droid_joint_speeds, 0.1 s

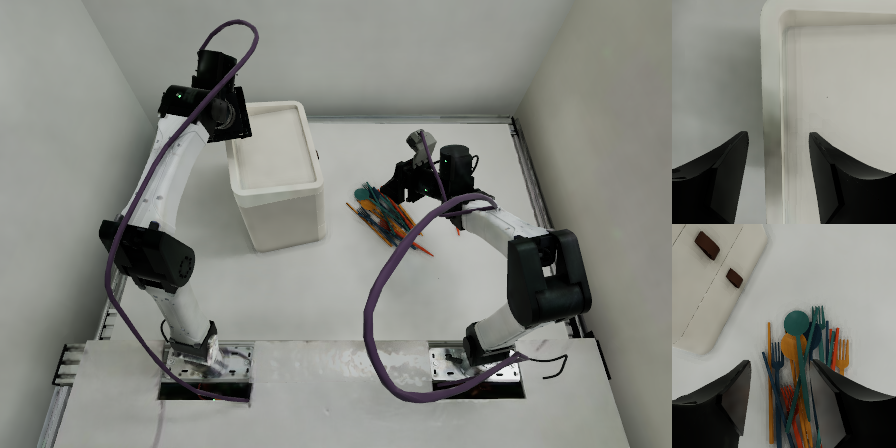R joints 13 89 51 11 -31 0, 397 -127 156, 63 65 -42, 62 -75 -23, 46. L joints -13 103 116 -63 -18 -19, 434 253 294, 66 16 -73, 23 -97 0, 49. Camera -175 12 950, 50 0 -87, 1 -100 0

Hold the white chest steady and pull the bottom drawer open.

[0.06, 0.52, 0.27, 0.19, -0.42, -0.35, 0.50, -0.01, -0.01, -0.02, 0.01, -0.01, -0.01, 0.47]
